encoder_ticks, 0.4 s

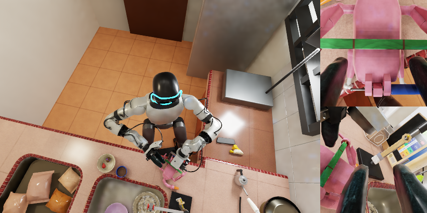R joints -19 -63 47 -34 6 9 -14, 287 -47 235, 77 64 -10, 48 -47 74, 26. L joints -61 45 -52 -11 -101 64 33, 286 35 155, 34 -35 -87, -70 -71 1, 71. Camera 371 -66 1127, -43 5 -90, 12 99 0
1832,1333,2588,1657,2120,2148,1884,26,1352,2560,1457,1923,897,2780,2423,71

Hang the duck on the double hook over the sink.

1831,1324,2607,1840,1927,1857,1806,26,1372,2500,1454,1982,984,2795,2388,69
